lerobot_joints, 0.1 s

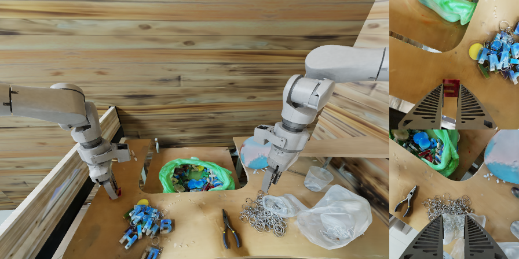R joints 43 -61 -119 -114 142 -74 -44, 249 -235 185, 0 0 -100, 62 -79 0, 48. L joints -49 71 138 -120 -44 61 -40, 267 341 111, 0 0 -100, -91 -41 0, 34. Base. Camera -114 22 645, 84 1 -54, 1 -100 0
{"right_j1.pos": 43.4, "right_j2.pos": -60.7, "right_j3.pos": -118.5, "right_j4.pos": -113.6, "right_j5.pos": 142.0, "right_j6.pos": -74.0, "right_j7.pos": -43.8, "right_grip.pos": 40, "left_j1.pos": -49.2, "left_j2.pos": 71.1, "left_j3.pos": 137.8, "left_j4.pos": -120.3, "left_j5.pos": -44.1, "left_j6.pos": 60.8, "left_j7.pos": -40.1, "left_grip.pos": 29, "forward.pos": 0.0, "left.pos": 0.0, "turn_left.pos": 0.0}

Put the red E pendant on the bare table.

{"right_j1.pos": 43.4, "right_j2.pos": -60.7, "right_j3.pos": -118.5, "right_j4.pos": -113.6, "right_j5.pos": 142.0, "right_j6.pos": -74.0, "right_j7.pos": -43.8, "right_grip.pos": 41, "left_j1.pos": -46.9, "left_j2.pos": 70.9, "left_j3.pos": 138.1, "left_j4.pos": -118.1, "left_j5.pos": -43.7, "left_j6.pos": 58.4, "left_j7.pos": -39.2, "left_grip.pos": 24, "forward.pos": 0.0, "left.pos": 0.0, "turn_left.pos": 0.0}
